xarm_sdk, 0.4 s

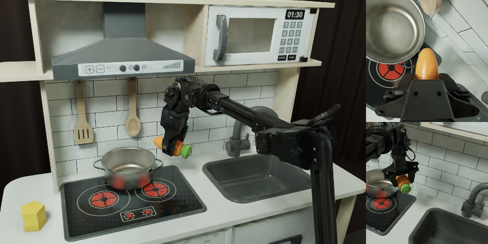R 414 52 91, 32 -1 -95, 60 -77 21, 37. Camera -181 327 416, 83 -41 -38, -43 -90 4
arm.set_servo_cartesian([414.2, 52.1, 91.2, 167.4, -13.6, 41.3])
arm.set_gripper_position(621)

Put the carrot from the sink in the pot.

arm.set_servo_cartesian([425.3, 107.7, 97.9, 164.5, -15.7, 45.2])
arm.set_gripper_position(521)
